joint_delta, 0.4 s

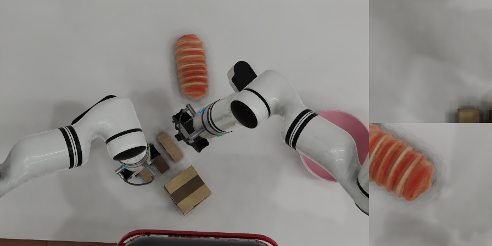R joints 60 114 -136 -49 71 52 94, 340 31 42, 3 36 -93, -74 -62 -26, 0. L joints -52 -106 149 72 -55 -67 -108, 274 112 17, 0 0 -100, 64 -77 0, 28. Camera 104 15 1061, 25 1 -97, 4 -100 0

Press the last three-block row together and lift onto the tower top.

R512490470500529484506500 L515534463560488466399499
